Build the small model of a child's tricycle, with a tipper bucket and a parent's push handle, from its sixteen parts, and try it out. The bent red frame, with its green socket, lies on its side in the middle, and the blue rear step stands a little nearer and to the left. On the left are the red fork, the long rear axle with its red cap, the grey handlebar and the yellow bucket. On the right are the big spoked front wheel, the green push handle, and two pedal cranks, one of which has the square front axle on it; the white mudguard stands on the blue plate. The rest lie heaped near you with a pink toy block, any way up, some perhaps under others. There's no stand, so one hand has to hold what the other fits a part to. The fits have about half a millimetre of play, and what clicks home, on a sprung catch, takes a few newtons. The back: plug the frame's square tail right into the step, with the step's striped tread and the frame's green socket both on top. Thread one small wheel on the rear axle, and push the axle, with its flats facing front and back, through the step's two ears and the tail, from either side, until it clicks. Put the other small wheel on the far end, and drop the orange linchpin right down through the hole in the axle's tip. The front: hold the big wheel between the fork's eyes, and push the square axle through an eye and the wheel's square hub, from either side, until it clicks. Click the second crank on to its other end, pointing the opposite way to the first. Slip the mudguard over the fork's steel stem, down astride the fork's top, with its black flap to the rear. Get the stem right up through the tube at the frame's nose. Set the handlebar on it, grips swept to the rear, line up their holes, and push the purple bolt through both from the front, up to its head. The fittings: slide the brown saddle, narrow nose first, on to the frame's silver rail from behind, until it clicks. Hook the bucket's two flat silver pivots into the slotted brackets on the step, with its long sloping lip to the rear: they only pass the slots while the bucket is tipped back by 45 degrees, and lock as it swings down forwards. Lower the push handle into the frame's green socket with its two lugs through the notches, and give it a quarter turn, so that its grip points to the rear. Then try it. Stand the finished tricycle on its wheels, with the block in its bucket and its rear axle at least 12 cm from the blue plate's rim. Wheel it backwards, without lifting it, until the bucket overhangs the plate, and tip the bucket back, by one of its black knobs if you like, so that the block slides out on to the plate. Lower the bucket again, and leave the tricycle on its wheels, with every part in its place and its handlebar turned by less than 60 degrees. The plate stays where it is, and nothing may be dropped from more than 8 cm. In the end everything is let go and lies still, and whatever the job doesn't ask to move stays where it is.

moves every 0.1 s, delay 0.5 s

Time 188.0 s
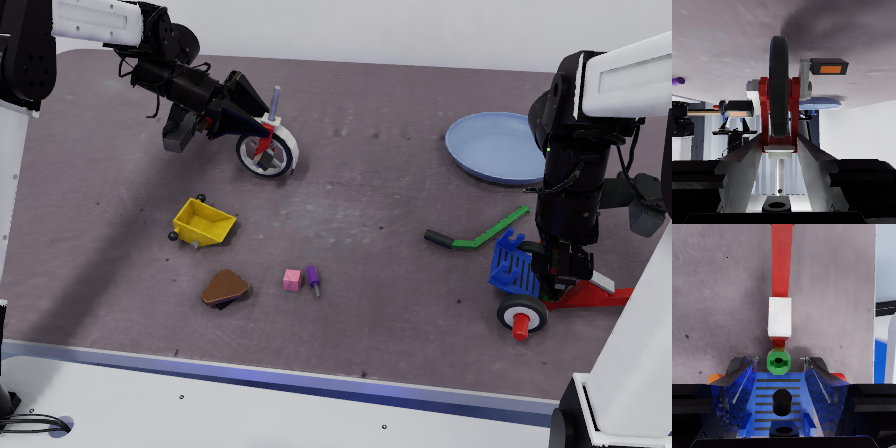C541 R561626368510599496470499405047 L474611433589542482520500598035

R500500502
hold
hold
hold
hold
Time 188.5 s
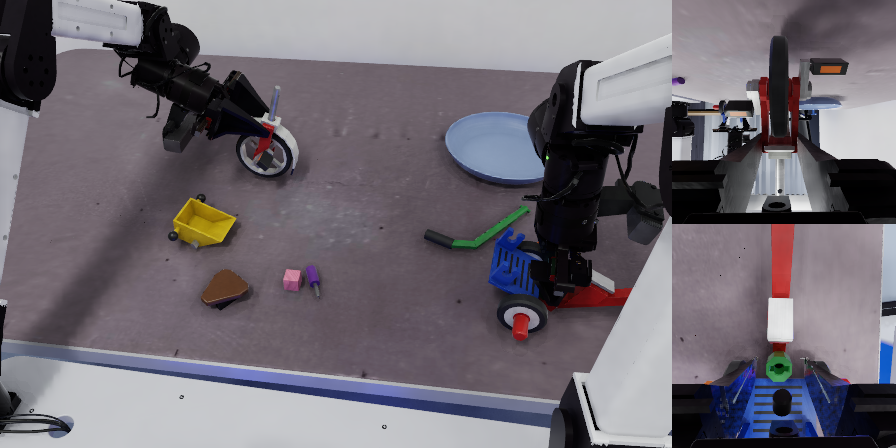C541 R561628368510599496470499405047 L474611433589542482520500598035

hold
R500500501500500500463
R500500501500500500463
R500500501500500500477
R500500500500500500488
R500500500500500500488
R500500500500500500488
